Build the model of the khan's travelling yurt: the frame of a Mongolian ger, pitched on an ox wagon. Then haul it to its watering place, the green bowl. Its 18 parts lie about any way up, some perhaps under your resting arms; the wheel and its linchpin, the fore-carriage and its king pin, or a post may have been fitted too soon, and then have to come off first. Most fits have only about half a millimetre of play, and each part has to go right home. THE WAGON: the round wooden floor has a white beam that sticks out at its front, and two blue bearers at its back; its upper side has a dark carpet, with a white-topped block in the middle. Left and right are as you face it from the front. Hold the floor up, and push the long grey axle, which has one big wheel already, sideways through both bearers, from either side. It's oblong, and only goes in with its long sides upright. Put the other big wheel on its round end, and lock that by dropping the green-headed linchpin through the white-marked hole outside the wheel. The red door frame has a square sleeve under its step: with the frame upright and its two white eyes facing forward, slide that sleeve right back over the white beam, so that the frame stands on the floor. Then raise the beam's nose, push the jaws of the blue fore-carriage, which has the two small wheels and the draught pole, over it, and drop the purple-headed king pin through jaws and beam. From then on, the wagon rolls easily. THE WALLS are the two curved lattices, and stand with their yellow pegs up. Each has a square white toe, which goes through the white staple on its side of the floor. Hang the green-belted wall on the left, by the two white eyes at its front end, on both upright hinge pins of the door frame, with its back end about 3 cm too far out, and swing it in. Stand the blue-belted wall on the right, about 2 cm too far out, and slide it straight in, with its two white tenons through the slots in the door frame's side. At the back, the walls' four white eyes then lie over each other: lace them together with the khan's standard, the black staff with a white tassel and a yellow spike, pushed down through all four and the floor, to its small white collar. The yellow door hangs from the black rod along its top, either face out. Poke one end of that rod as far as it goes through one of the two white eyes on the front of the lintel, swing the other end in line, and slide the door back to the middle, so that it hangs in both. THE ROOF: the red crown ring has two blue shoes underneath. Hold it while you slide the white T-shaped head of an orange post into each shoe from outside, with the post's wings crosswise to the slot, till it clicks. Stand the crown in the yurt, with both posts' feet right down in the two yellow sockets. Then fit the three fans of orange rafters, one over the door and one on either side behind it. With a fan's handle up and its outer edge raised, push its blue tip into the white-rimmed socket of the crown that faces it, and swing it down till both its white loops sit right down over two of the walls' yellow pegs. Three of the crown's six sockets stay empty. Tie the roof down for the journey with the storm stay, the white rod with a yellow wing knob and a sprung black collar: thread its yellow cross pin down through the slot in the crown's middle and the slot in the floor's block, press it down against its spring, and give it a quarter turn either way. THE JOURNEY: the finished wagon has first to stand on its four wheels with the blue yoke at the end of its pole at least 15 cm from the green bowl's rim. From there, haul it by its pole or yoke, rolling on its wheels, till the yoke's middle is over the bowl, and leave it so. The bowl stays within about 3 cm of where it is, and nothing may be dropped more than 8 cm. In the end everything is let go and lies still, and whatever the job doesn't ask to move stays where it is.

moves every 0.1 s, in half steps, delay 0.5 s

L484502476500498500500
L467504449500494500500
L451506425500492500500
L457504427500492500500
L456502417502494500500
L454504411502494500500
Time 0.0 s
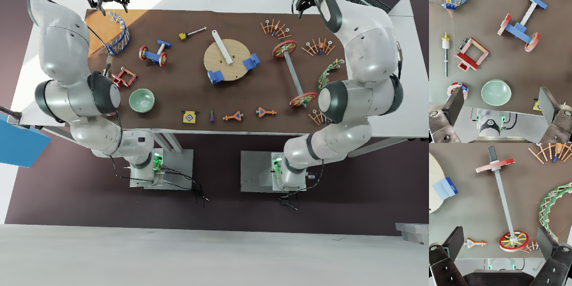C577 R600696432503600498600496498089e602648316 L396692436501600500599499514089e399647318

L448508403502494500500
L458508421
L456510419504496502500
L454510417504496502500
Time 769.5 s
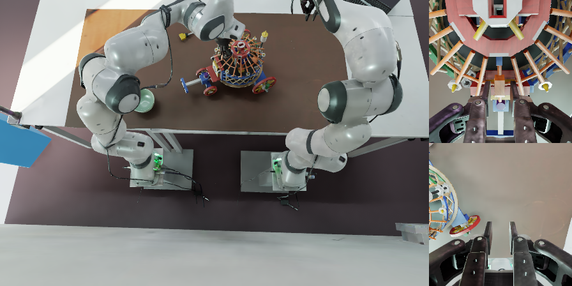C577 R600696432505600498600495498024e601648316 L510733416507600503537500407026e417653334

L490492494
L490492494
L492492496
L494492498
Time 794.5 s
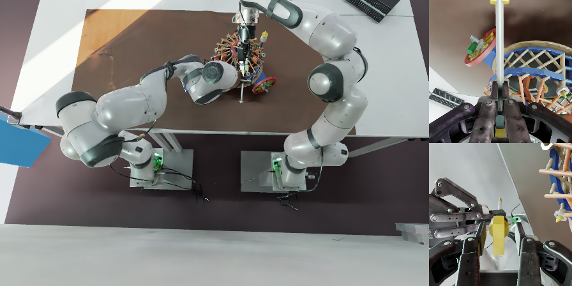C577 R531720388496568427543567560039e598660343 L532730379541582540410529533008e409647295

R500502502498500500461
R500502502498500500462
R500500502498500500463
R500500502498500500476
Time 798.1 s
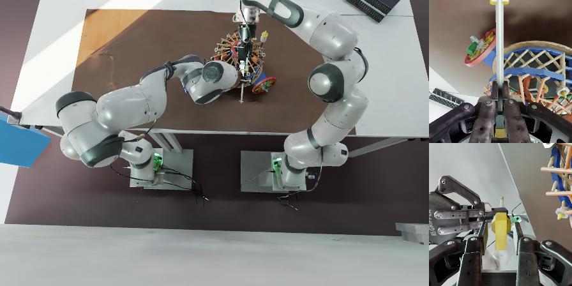C577 R531719388496568427543567560035e598661343 L532730379541582540410529533008e409647295

R502502502502500500483
R502502500502500500487
R502502500502500500487
R502502500502500500487
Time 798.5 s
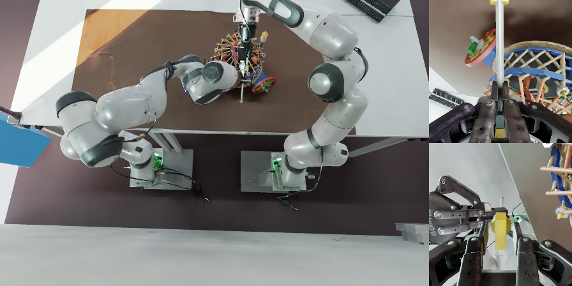C577 R531719388496568426543567560018e598661344 L532730379541582540410529533008e409647295

hold
L500500498500500500514
hold
L500500498500500500526
L500500498500500500516
L500500498500500500512
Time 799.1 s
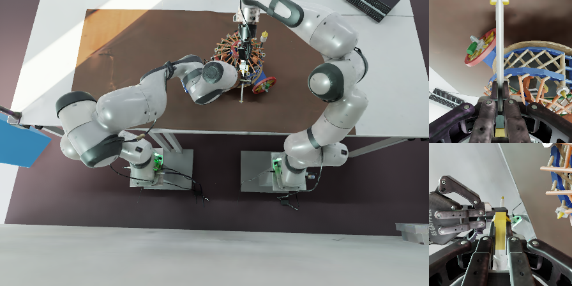C577 R531719388496568426544567560014e598661344 L532730379541582540410529533008e409647295

L500498498
L490480488
L480460480
L465432467
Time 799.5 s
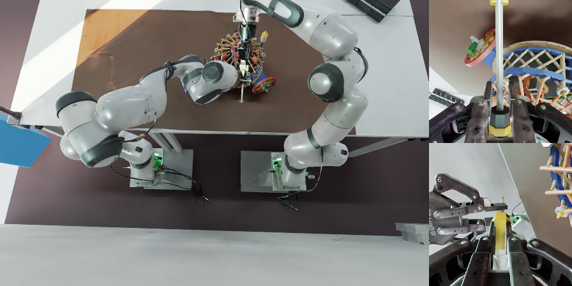C577 R531719388496568427544567560014e598661344 L532730379541582540410529533034e409647295

L449412457
L453428463
L463452473
L472482485
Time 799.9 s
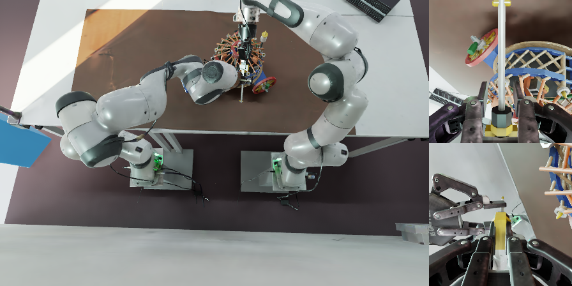C577 R531719389496568427544567560014e598661344 L532729379542582539411530533034e408648293

L480504496
L484512500
L490510500
L494504498
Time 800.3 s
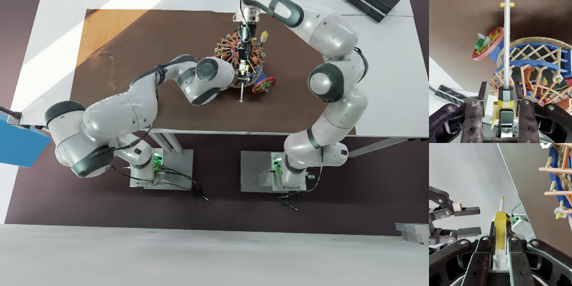C577 R531719389496568427544567560014e598661344 L528718374543581540411531534034e403648287

hold
L500496498
L500496498
hold
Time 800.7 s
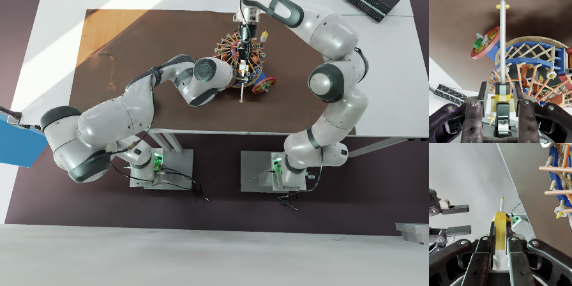C577 R531719388496568427544567560014e598660343 L526718374541582540410529533034e401649285

hold
hold
hold
hold
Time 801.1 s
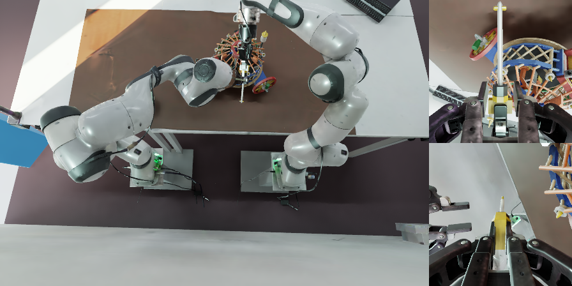C577 R531719388496568427544567560014e598660343 L526718373541582539410529533034e401649285

hold
R496478512502514494490 L472488497496484498500
R494456524504528488490 L444476495492470496500
R494456524504528488490 L446476495492470496500
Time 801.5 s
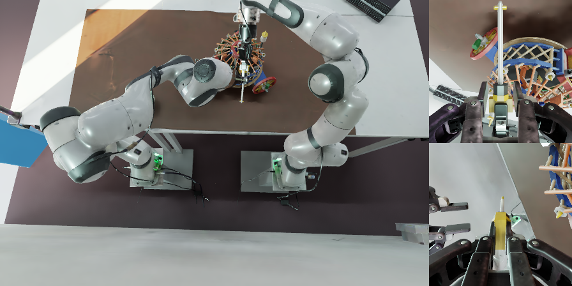C577 R531719388496568427544567560014e598660343 L526718373541582540410529533034e400649284

R491440530504538486490 L432466495492464494500
R487432532504544484490 L424464492490456492500
R487444526500538488490 L440474497492464494500
R487440530502540486490 L432472499494460494500
R487438532500544484490 L426472499492456492500
R485430536502552482490 L414470500490448492500
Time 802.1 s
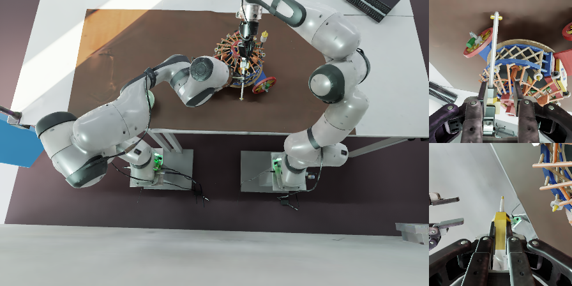C577 R532715392492572431555561557014e598659341 L518714372537584540407532519034e397651278

R485426540502554482490 L406464500490444490500
R485426540504556480490 L402462500490442490500
R483428540504556480490 L402464498492442490500
R483430538504556480490 L404466500492442490500
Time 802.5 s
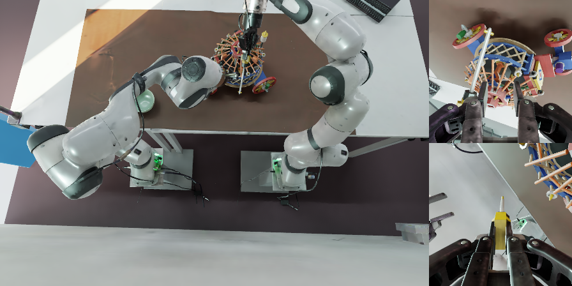C577 R532708395486575435567555549014e598658340 L510711370533585542406534504034e393654271

R481434538504556480490 L406468500492442490500
R481436536504556480490 L406470500492442490500
R481440536504556482490 L406470502492442488500
R483442536502556482490 L406472502494442488500
